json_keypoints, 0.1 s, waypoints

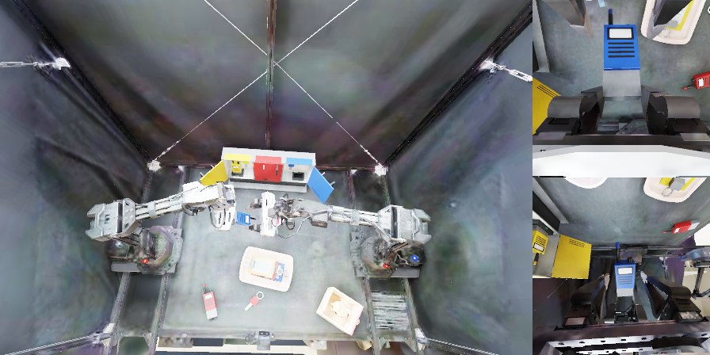R 82 70 262, 3 73 -69, -100 0 -4, 62. L 82 134 296, 0 0 -100, -100 1 0, 39. Camera -177 9 1139, 44 0 -90, 2 -100 1
{"right": {"points": [78.2, -17.2, 344.2, 122.7, 69.8, 263.4, 40.8, 69.8, 259.9]}, "left": {"points": [81.6, 133.4, 416.1, 51.8, 134.0, 296.1, 111.3, 133.7, 296.1]}}

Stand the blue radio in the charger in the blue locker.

{"right": {"points": [79.6, -9.8, 335.6, 124.0, 76.7, 254.3, 42.9, 76.9, 250.8]}, "left": {"points": [80.7, 133.6, 415.5, 71.6, 133.8, 295.4, 91.6, 133.5, 295.6]}}
